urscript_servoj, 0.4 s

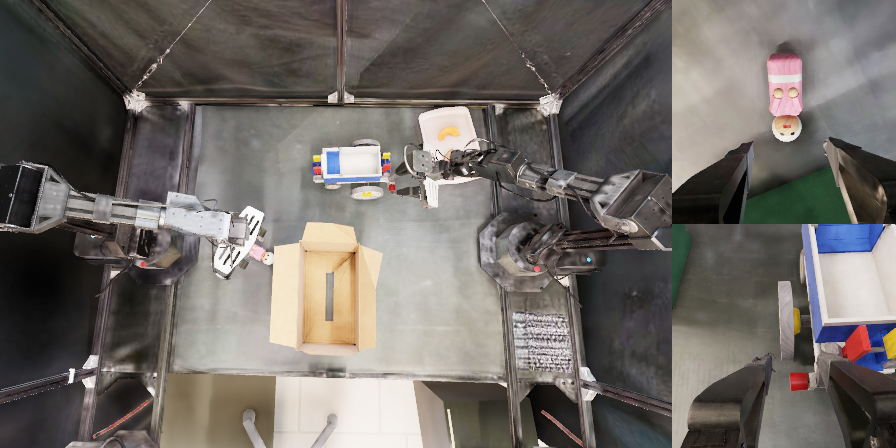R joints -43 -9 53 83 33 -114, 151 -134 97, -3 76 -64, 100 4 0, 30. L joints -2 -13 41 0 61 -156, -18 207 93, -1 -2 -100, 89 -46 0, 52. Camera -144 -1 987, 21 1 -98, 2 -100 -1
servoj([-0.7467, -0.1514, 0.9333, 1.4565, 0.5843, -1.9895]) # right
rq_move(137) # right
servoj([-0.0324, -0.2277, 0.7135, 0.0047, 1.0568, -2.7308]) # left
rq_move(49) # left

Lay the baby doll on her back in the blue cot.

servoj([-0.7443, -0.1492, 0.9404, 1.4522, 0.5908, -1.9920]) # right
servoj([-0.0380, -0.1273, 0.7786, 0.0142, 0.9693, -2.7427]) # left
rq_move(46) # left
